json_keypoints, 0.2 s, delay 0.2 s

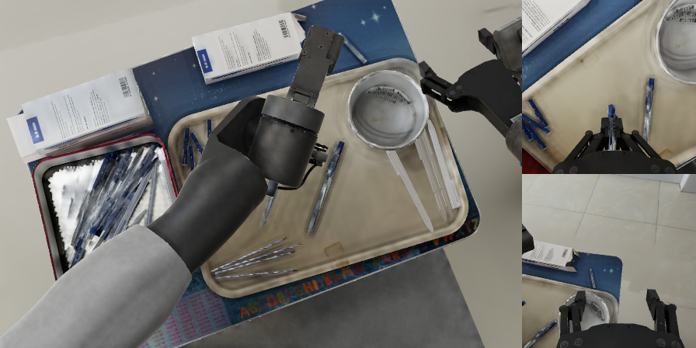R 366 -242 204, 82 8 -57, 11 -99 3, 72. L 361 -41 68, 13 -12 -98, -68 -74 0, 6. Camera 186 73 1151, 14 -6 -99, -38 -93 0
{"right": {"points": [267.6, -251.1, 272.3, 360.8, -195.8, 203.1, 371.4, -287.5, 205.7]}, "left": {"points": [345.6, -26.2, 186.1, 352.3, -50.5, 68.1, 370.2, -31.1, 68.0]}}

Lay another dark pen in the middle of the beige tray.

{"left": {"points": [335.9, -63.0, 154.2, 344.7, -84.3, 36.0, 358.3, -69.7, 36.1]}}
